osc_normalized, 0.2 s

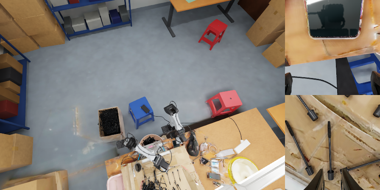R 315 1 203, 22 14 -97, 57 -82 1, 23. L 107 290 63, 5 1 -100, -15 -99 -1, 97. Camera 236 -154 1726, -40 13 -90, 31 95 0

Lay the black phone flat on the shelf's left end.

[-0.003, -0.003, -0.003, 0.000, 0.000, 0.000, 0.52, 0.000, 0.000, 0.000, 0.000, 0.000, 0.000, -0.99]
